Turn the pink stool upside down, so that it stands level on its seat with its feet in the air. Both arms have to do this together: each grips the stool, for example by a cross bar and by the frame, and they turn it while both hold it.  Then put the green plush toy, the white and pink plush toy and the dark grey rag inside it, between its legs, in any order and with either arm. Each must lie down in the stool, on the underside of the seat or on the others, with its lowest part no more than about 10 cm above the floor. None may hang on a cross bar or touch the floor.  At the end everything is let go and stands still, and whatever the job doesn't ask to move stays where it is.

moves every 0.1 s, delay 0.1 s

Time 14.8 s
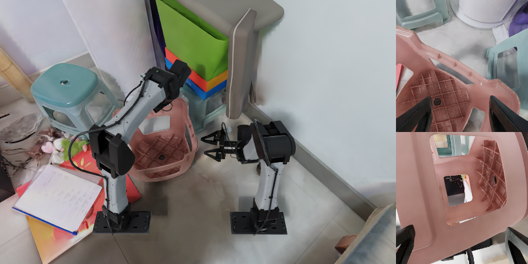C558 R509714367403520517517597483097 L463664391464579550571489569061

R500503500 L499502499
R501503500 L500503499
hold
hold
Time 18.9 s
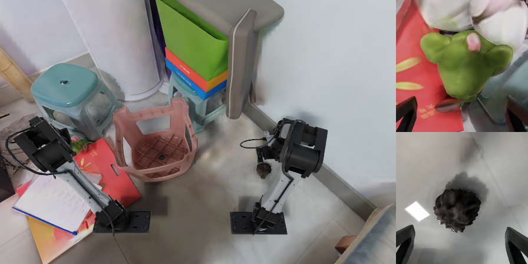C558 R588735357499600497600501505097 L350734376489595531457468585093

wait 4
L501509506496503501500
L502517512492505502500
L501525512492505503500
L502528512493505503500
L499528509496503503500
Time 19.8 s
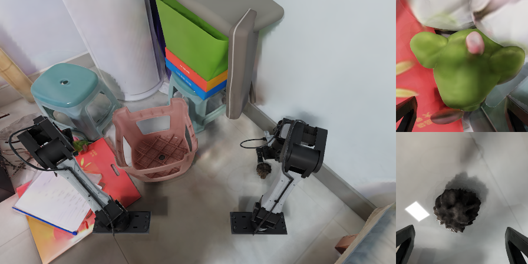C558 R588735357499600497600501505097 L351740379492596526459473587093

L495527508498502503500
L495518506499502503500
L497511505499502503500
L497506504499502503460
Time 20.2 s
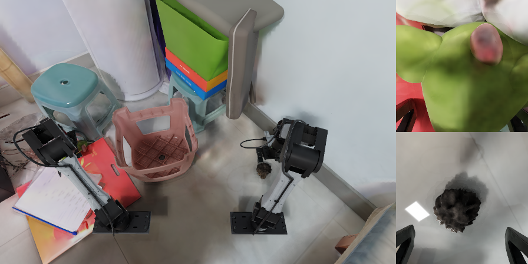C558 R588735357499600497600501505097 L350748381492597524460475588094

L498507503499502503460
L500508501498502502460
L502508497497501502460
L501507498498501502460
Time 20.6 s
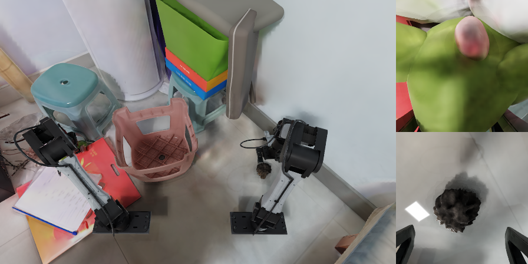C558 R588735357499600497600501505097 L349747382491596525460473588057

L501507498498501502460
L502492493498501501460
L503477488
L503458483
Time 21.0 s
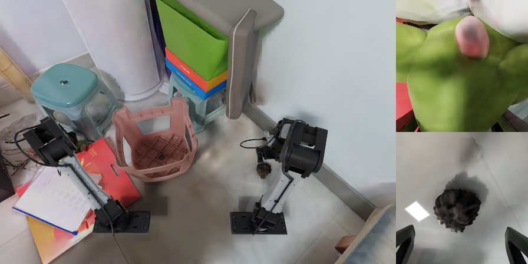C558 R588735357499600497600501505097 L349748382490596524461473588057

L503440481
L503421480501501503490
L501409479503502505490
L508406474503503506490
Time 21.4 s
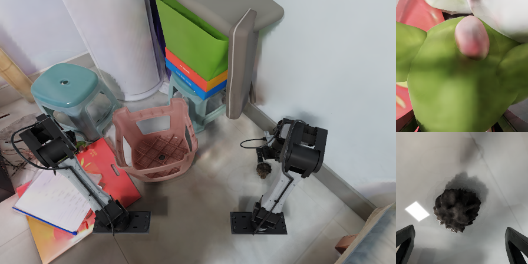C558 R588735357499600497600501505097 L354738377495598518462481591057

L515410471502505507490
L528417472501508506490
L535423475501510506490
L544427481502512507490
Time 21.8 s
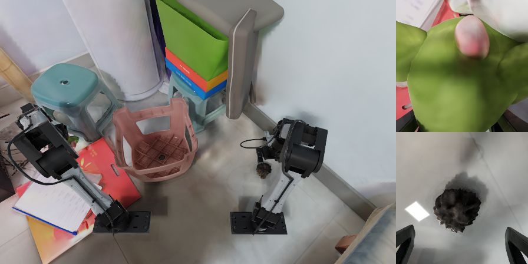C558 R588735357499600497600501505097 L360709367493598517468481593057

L552431487502515507490
L559435491502517507490
L560440492503518507490
L563446493503519507490
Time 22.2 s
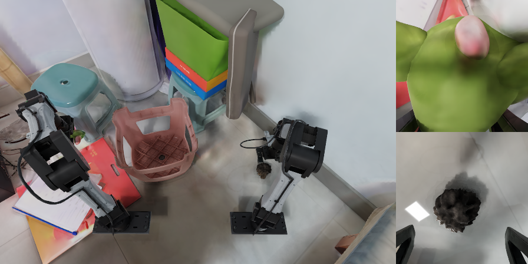C558 R588735357499600497600501505097 L378689363491598517485482597057

L565449494504521507490
L569457496503522506490
L570462497503523506490
L572472499503524505490
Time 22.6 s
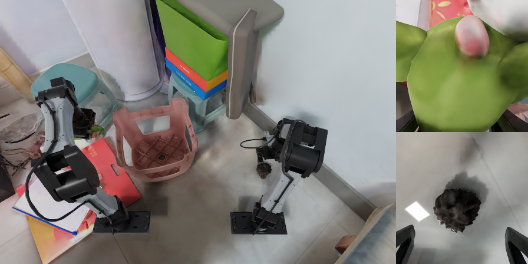C558 R588735357499600497600501505097 L402677362492598517511484598057

L572479500503524505490
L572489498501523504490
L571497496499523504490
L567504494497521504490
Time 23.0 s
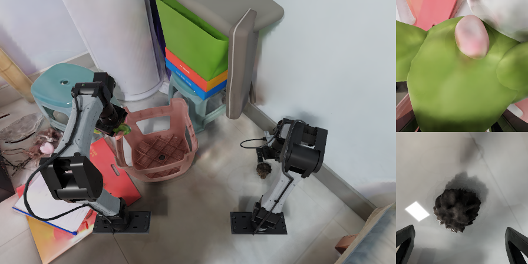C558 R588735357499600497600501505097 L429675364494599516544488589057

L565512494495520504490
L553514495496516503490
L543511496498513502490
L523502498501506501490
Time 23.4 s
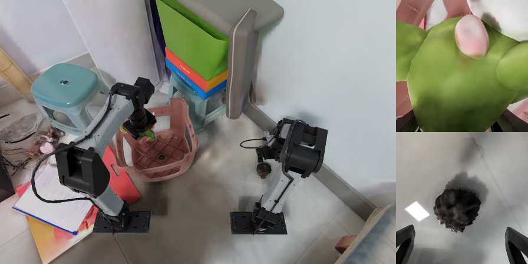C558 R588735357499600497600501505097 L451681362493599510567497575057

L509497500
L501493501503498500490
L500492501504498499490
L500492502504498499490
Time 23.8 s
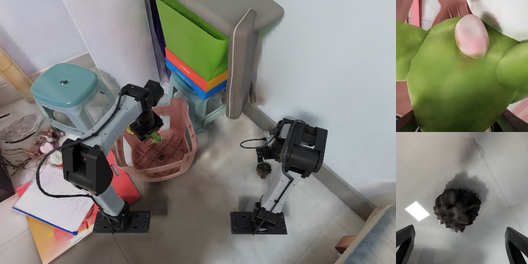C558 R588735357499600497600501505097 L455683362493599508570499571057

L500492501503498499490
L500493501503499499490
L501493501503499499490
L501493501503500499490
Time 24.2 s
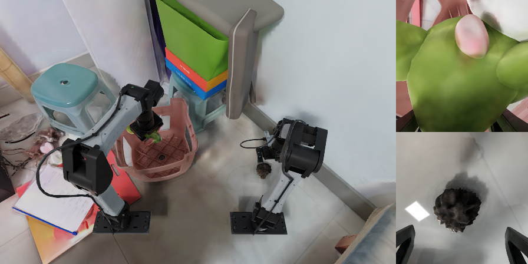C558 R588735357499600497600501505097 L455683362492599509569499572057

L500493501503500499490
L500494501
L500496501
hold
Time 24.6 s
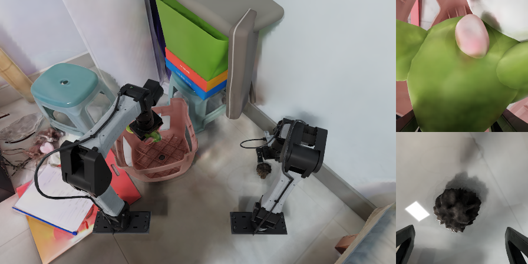C558 R588735357499600497600501505097 L455681362493599511569497572057

hold
hold
R500513500501499499500 L498517499
R499526499502497499500 L497534499498500500490
R498534497501496499500 L492560491494500502490
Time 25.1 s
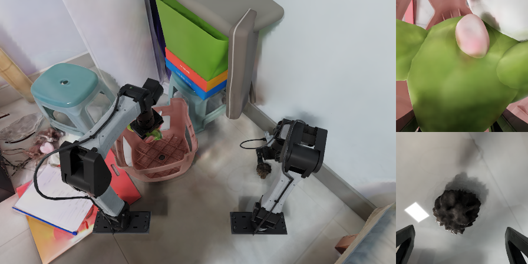C558 R588736357500600499600500505097 L456682364495599515569492572057

R496537493498496500500 L489578486492500503490
R496535495498496501495 L486587483492501503490
R497534497498497501495 L483589482492501503490
R497525497498498501492 L480590482492501503490
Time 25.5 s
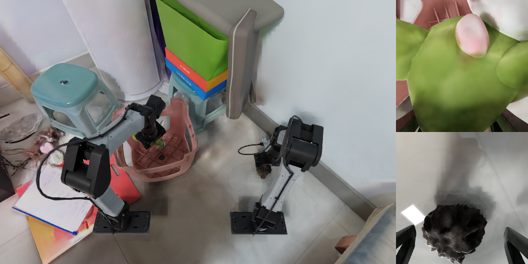C558 R588746356500600501600500507095 L456700365495598518569490572057

R497518497498498500492 L479591481491501503490
R498510499499498500492 L482580479490501503490
R499507500499498500492 L485568478490502503490
R499506499499498500492 L488556479490502503490
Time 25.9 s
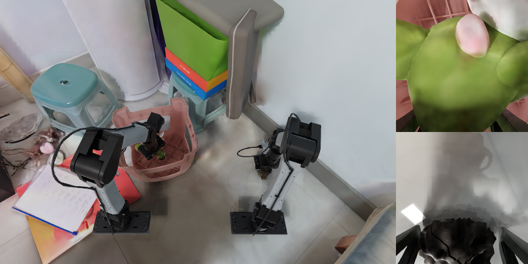C558 R588752356500600500600500508082 L453728365495598519569489572057

R499506500499498500492 L489550480491501503490
R499505500499498500492 L489539479491500502490
R498505500499498500492 L489529478491500502490
R499505500499499500492 L489525477490500502536
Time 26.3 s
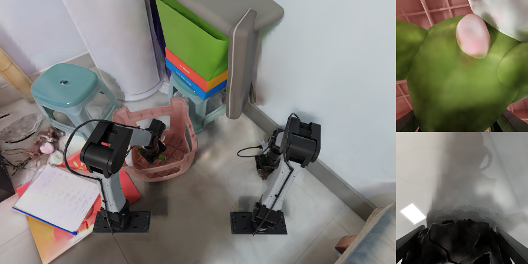C558 R588752356500600500600500508072 L453737366495598520570489571056

R499505500499499500492 L489524477490500502536
R499504499499500501492 L489522478491500502527
R499504499500500501495 L490518479492500502500
R499488499500500500506 L490502478492500502500
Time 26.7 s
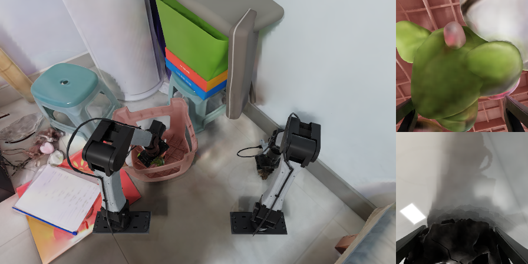C558 R588752356500600500600500508070 L453739366495598518570491571091

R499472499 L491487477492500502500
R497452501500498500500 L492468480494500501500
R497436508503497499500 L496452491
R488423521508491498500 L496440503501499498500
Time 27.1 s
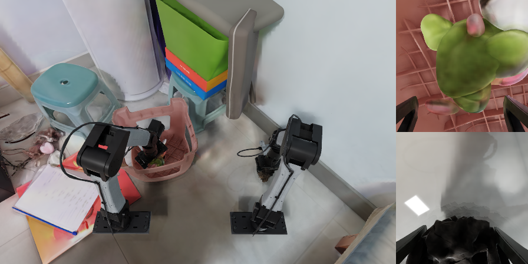C558 R586746350497600492600504509070 L451732360492599512570497572091

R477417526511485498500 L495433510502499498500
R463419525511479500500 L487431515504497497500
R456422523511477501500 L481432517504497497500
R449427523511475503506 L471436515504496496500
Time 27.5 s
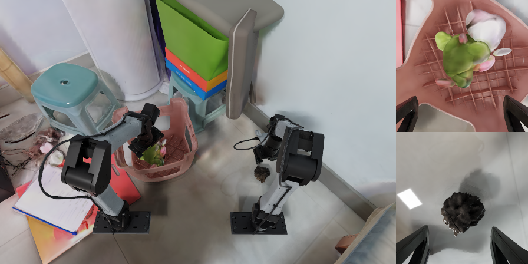C558 R577723353499600493597503526066 L449708364493598516567493573091

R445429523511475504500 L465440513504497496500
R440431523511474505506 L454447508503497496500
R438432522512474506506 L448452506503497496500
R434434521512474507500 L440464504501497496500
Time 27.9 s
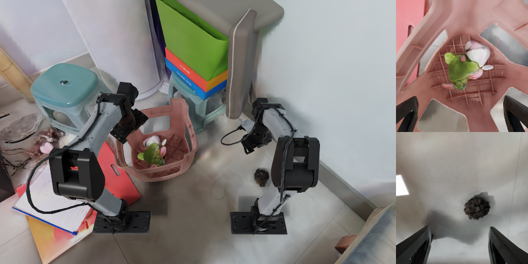C558 R559703358499600496585503553061 L435686369494597521560487579091

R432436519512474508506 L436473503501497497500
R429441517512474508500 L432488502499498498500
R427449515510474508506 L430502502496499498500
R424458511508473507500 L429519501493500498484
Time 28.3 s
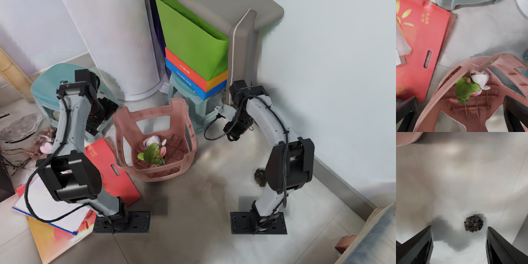C558 R540687364494600505567500574057 L414673370491596527552482583091

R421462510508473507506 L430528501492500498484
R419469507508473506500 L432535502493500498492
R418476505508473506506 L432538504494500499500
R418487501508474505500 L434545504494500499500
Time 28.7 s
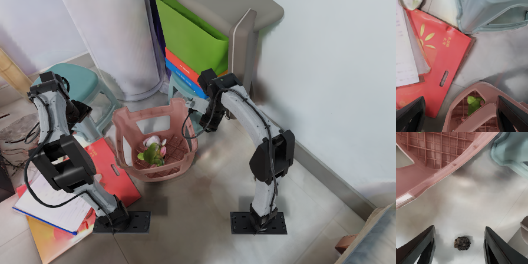C558 R511676369487599511538495592052 L385679371487597521545487588076

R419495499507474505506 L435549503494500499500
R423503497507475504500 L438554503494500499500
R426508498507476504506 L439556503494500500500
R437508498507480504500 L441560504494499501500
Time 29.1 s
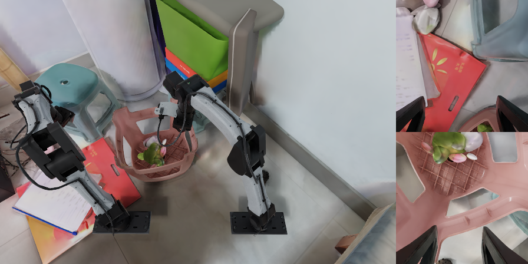C558 R484679369481598512510490599048 L363692374484597518542490590076

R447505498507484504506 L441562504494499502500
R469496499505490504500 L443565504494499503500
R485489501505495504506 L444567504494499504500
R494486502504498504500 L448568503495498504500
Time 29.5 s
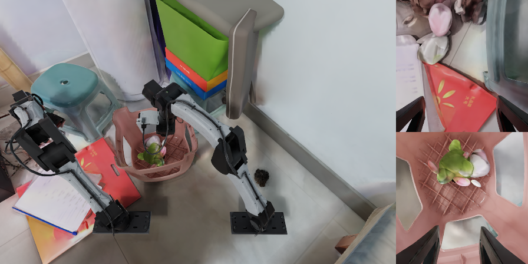C558 R468685368479597511494487599043 L342708378477596516539494592076

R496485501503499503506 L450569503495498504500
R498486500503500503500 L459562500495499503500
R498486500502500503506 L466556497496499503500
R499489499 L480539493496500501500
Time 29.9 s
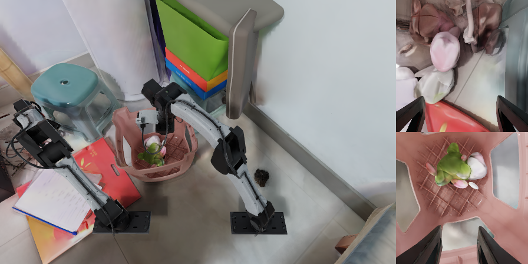C558 R467684369477597513493485599038 L326725382469594515537498593076

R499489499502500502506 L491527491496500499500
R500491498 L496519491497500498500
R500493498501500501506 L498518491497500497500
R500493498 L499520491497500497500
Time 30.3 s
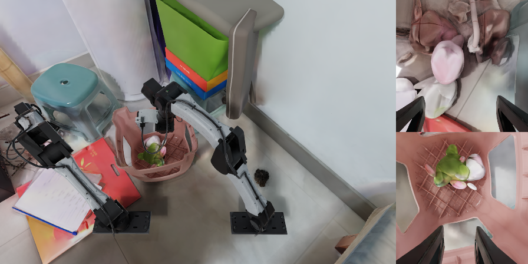C558 R467683369476596514493484599034 L323729383467593514537499593076

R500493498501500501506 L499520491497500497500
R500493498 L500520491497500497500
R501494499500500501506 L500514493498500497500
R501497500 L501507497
